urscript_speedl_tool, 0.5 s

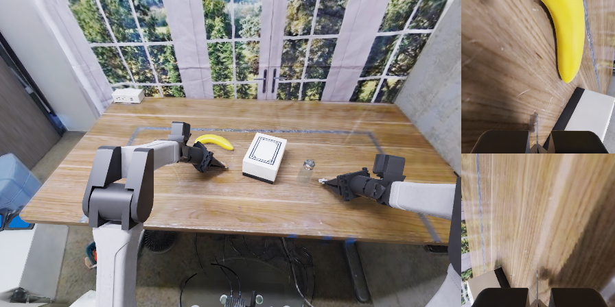R 314 580 438, -20 66 73, 18 75 -63, 0. L -33 588 518, 61 65 45, 51 -76 40, 0. Camera 617, 0 71 70, 100 0 0

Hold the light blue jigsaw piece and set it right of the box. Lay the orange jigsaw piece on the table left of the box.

speedl(in_tool([0.001, -0.001, -0.003, 0.00, 0.00, -0.02]), a=5) # right
rq_move(255) # right
speedl(in_tool([-0.001, 0.000, 0.000, 0.00, 0.00, 0.00]), a=5) # left
rq_move(255) # left
